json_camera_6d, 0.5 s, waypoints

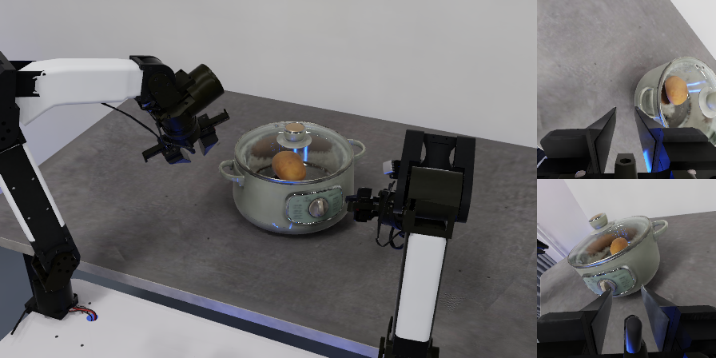R 166 40 1276, -52 -16 84, 84 8 53, 40. L -137 -44 1298, 12 41 90, 89 -44 8, 27. Camera 847, 0 -84 -55
{"right": {"position": [0.166, 0.040, 1.276], "rotation": [0.153, -0.984, -0.087, 0.843, 0.084, 0.531], "gripper": 0.040}, "left": {"position": [-0.137, -0.044, 1.298], "rotation": [-0.434, -0.795, 0.423, 0.893, -0.443, 0.084], "gripper": 0.027}}

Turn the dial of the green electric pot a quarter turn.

{"right": {"position": [0.119, 0.063, 1.260], "rotation": [-0.115, -0.956, -0.271, 0.908, -0.212, 0.361], "gripper": 0.035}, "left": {"position": [-0.137, -0.045, 1.298], "rotation": [-0.434, -0.795, 0.423, 0.893, -0.443, 0.084], "gripper": 0.028}}
